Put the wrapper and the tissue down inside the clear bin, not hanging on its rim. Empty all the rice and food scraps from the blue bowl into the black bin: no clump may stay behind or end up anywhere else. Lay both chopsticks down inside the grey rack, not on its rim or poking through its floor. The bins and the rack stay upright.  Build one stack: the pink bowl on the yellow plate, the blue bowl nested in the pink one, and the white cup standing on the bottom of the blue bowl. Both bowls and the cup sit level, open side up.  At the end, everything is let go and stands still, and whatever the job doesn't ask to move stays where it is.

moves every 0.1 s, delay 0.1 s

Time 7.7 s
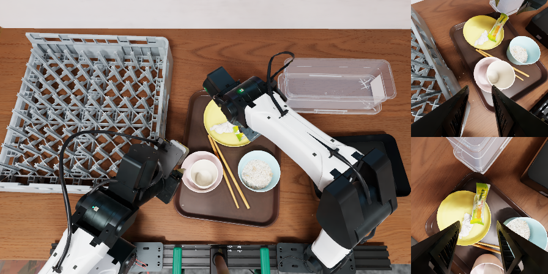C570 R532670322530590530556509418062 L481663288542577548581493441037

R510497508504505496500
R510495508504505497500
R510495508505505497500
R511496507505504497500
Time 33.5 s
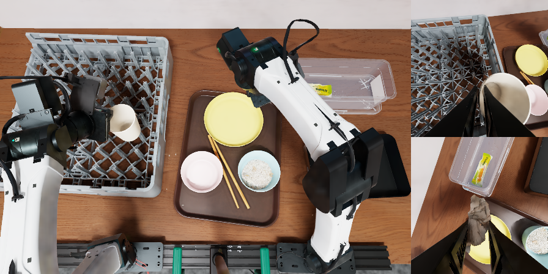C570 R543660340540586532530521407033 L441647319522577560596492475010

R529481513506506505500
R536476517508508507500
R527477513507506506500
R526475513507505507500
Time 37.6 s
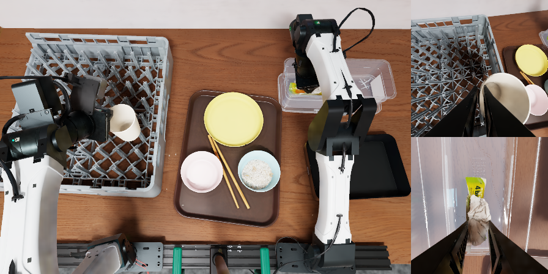C570 R582689356534594499495500400033 L441647319522577560596492475010

hold
R499500499500500500515
R499500500500500500515
R499498501501500500509
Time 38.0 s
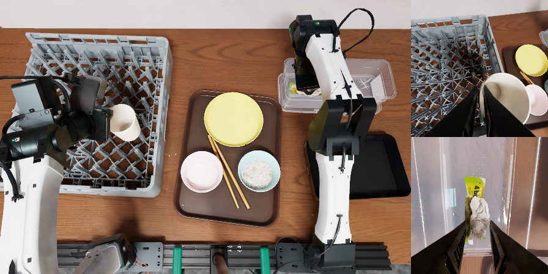C570 R582690356534594497495499400046 L441647319522577560596492475010

R500497502
R500497502
R500497500
R500484501504500500500
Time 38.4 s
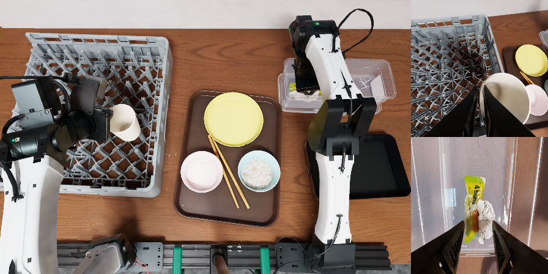C570 R582690356533594498495499400047 L441647319522577560596492475010

R500471501507499500500
R499444502513499499500
R499422504519499499500
R494412500523496498500
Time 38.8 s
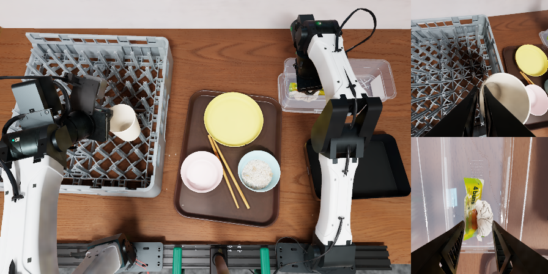C570 R582681356533594505495507400047 L441647319522577560596492475010

R490415493523493497500
R482437481517488495495
R474458475512484494495
R476477476506485494493
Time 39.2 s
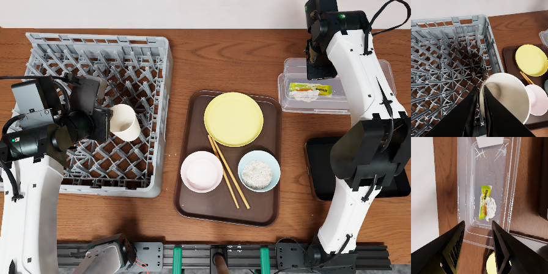C570 R578660354533590529502530405044 L441647319522577560596492475010

R476490474503483494493
R476495473503481493493
R479495475502483493495
R477493475502482493500
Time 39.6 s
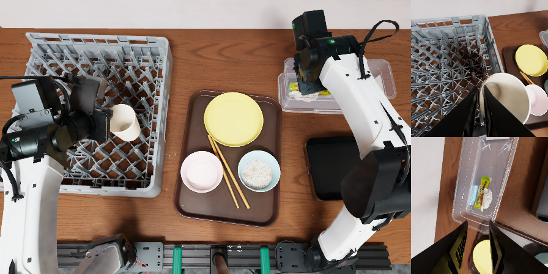C570 R568659345530587539523533408034 L441647319522577560596492475010

R476495474503481493500
R480496477503483494500
R477496476503482494500
R476497475504480493500
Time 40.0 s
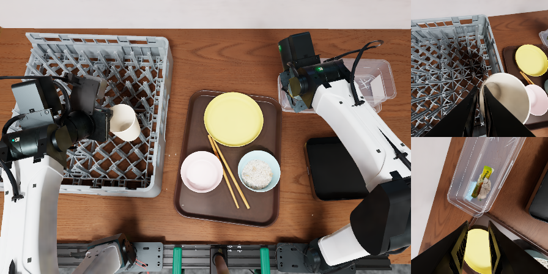C570 R560660337525585546540535415033 L441647319522577560596492475010

R479497478502483494500
R478497477503482494500
R476498477504481494500
R479499478503484494500
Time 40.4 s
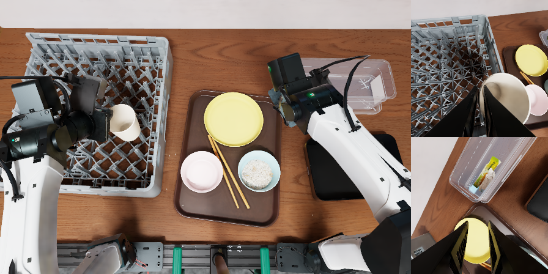C570 R553661330520583552555534424033 L441647319522577560596492475010

R478498478503483494500
R476499476504481494500
R480499479503484494500
R479498478503483494500
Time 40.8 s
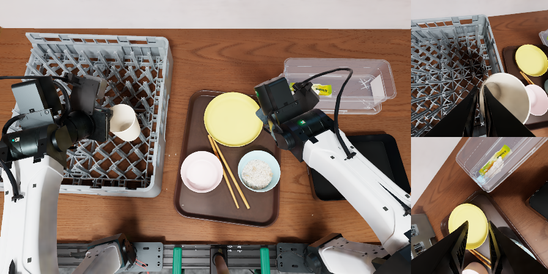C570 R544663322512581557570533437033 L441647319522577560596492475010

R476500477504482494500
R480500479504484495500
R479499478504483495500
R477500476504482494500
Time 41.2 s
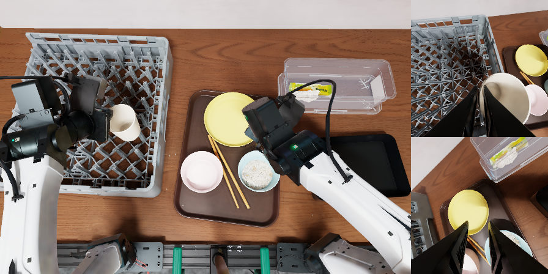C570 R536664314503580561583532454033 L441647319522577560596492475010

R479500479504484495500
R478500479504484495500
R476501476504483494500
R478501478504484495500
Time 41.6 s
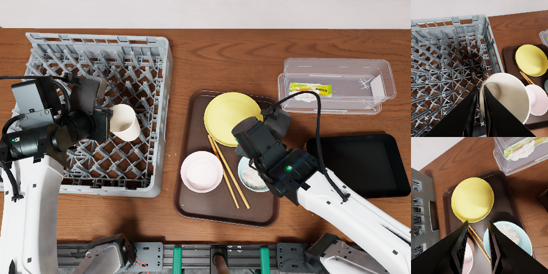C570 R528666307496579562591529469033 L441647319522577560596492475010

R478501478504484495500
R479500479505485495500
R479500479504486496500
R487499486504491497500
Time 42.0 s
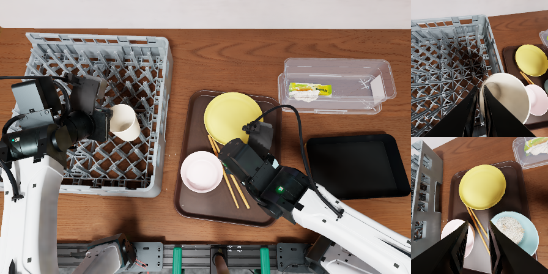C570 R519668298486578561596525490033 L441647319522577560596492475010

R491503492504494498500
R492506495503496498500
R493508495502496498500
R494509496502497497500
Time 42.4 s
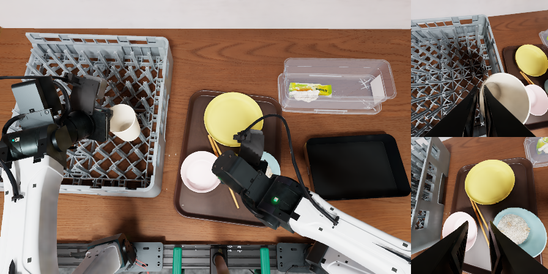C570 R516669296483576562597526495033 L441647319522577560596492475010

R496510496502497497500
R496511496501498496500
R497511496501498496500
R496510497501498497500
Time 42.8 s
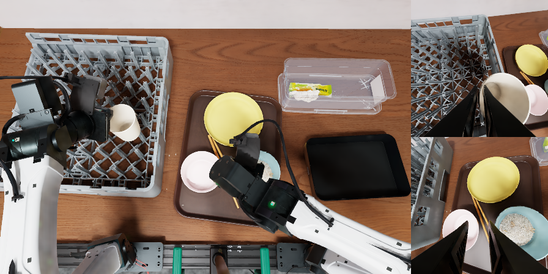C570 R514671295481576562597525499033 L441647319522577560596492475010

R497510497501498497500
R498507498501499497500
R500506499501499497500
R500504500
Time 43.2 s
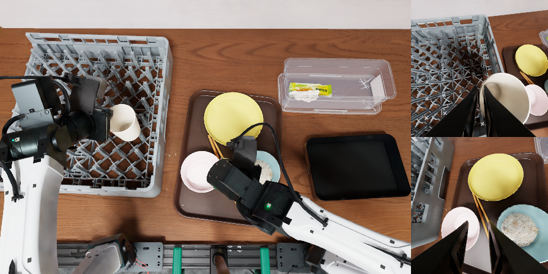C570 R513673294480576562597525500033 L441647319522577560596492475010

R501503500
R500503500
R500503500
R500503500
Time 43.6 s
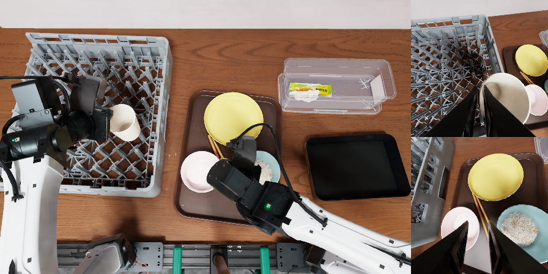C570 R513673294481576562597524501033 L441647319522577560596492475010

hold
hold
hold
hold
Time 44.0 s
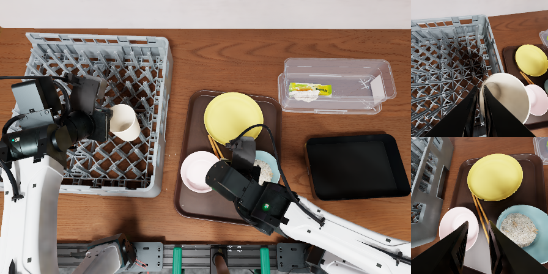C570 R513674294482576563597523501033 L441647319522577560596492475010

R495514501
R491529501
R495527499
R498529497
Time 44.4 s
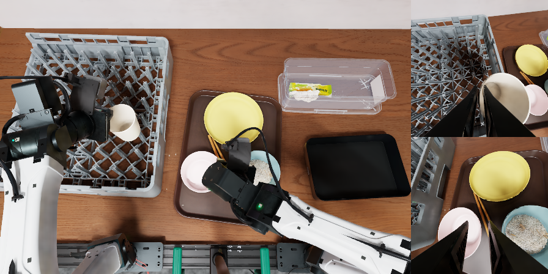C570 R510679295481575563597523502033 L441647319522577560596492475010

R493528500
R495528499
R499524498
R500511499
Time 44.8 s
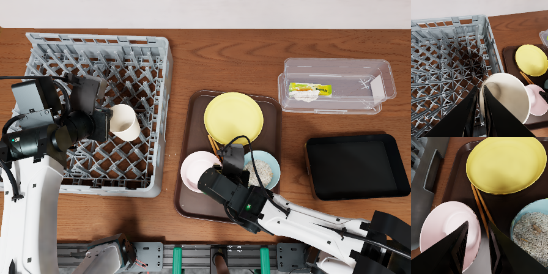C570 R509688294482576563598521503033 L441647319522577560596492475010

R499504500
hold
hold
hold
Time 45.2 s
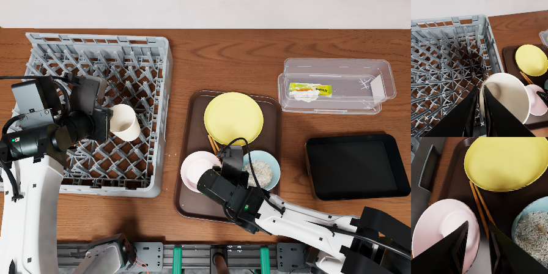C570 R508690294482576563598521503033 L441647319522577560596492475010

hold
R500500500499502501468
R500500500500501501468
R499500500500501501490
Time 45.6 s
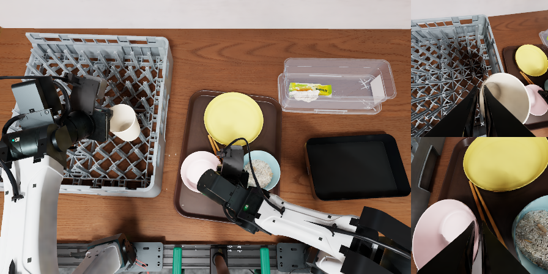C570 R509690294482576563598522502009 L441647319522577560596492475010

R500500500500500500495
R500500500500500500495
R500500500500500500495
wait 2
R500495500
R500489500
R499476501
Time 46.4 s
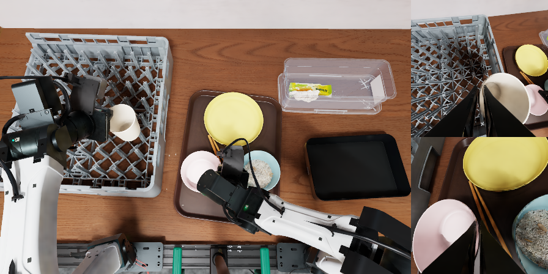C570 R509690294482576563598522501007 L441647319522577560596492475010

R497462502
R494453507502500503495
R489446513504499507495
R489456512504499507495
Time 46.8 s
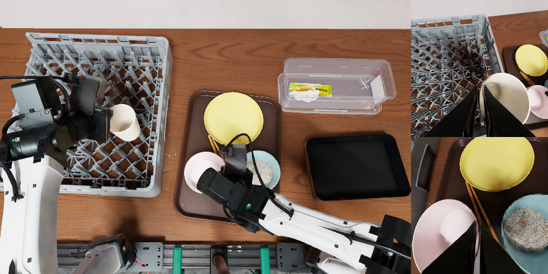C570 R510683293486578561598517500007 L441647319522577560596492475010

R492470509503499506495
R495481507502499504495
R495484506501499504495
R495484506501499504495
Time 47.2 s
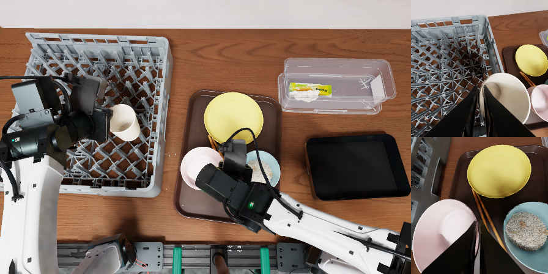C570 R510679294485577562598519501007 L441647319522577560596492475010

R495484506502499504495
R495485505502499504495
R496489503
R498495502
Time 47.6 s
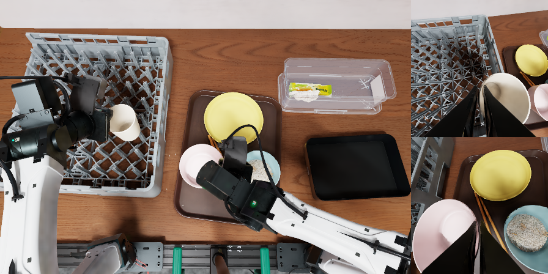C570 R508675295482576563597522501007 L441647319522577560596492475010

hold
hold
hold
R507500510
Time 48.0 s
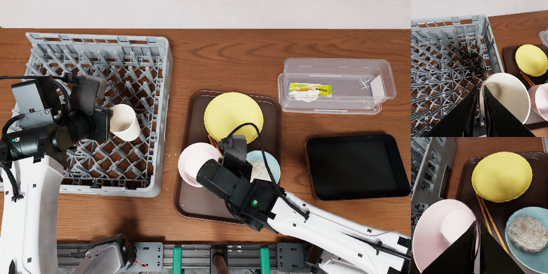C570 R508675295481576563597523502007 L441647319522577560596492475010

R512500521
R517499531
R517499534
R517501535499497499495
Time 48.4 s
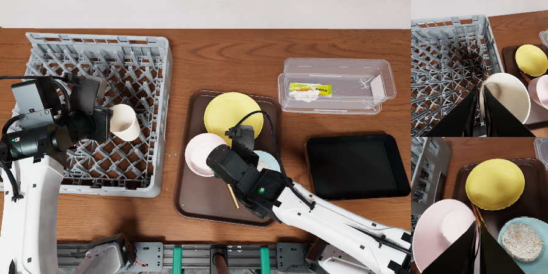C570 R514675303483576563597523498007 L441647319522577560596492475010

R515501535499496498495
R513504535499495498495
R513508534498495498495
R514509535497495498495
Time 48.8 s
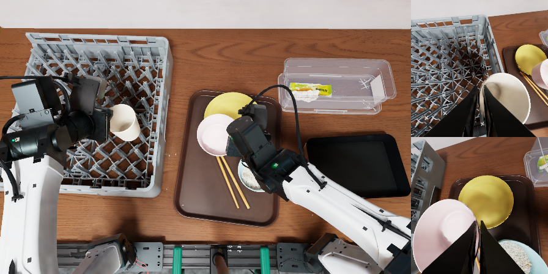C570 R522673316484575564597523497007 L441647319522577560596492475010

R514509535498495499495
R509508530498494499495
R508515528498494499495
R508520527498495500495
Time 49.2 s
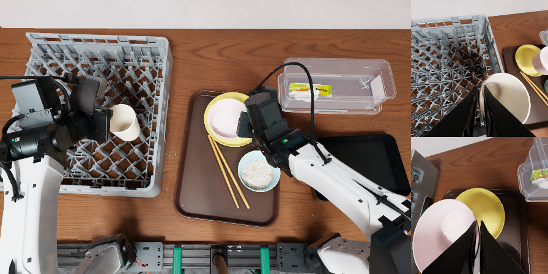C570 R529673328485575564597522497007 L441647319522577560596492475010

R506521519497496500495
R503524513497496499495
R499525511498496500495
R499526510498497500495
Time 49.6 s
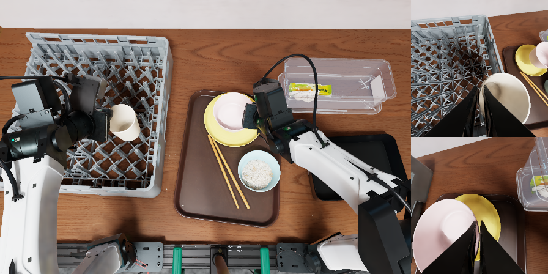C570 R532677334484576563598522499007 L441647319522577560596492475010

R500527505497498500495
R499525502498498500495
R498524499497498500495
R500526496496499499495
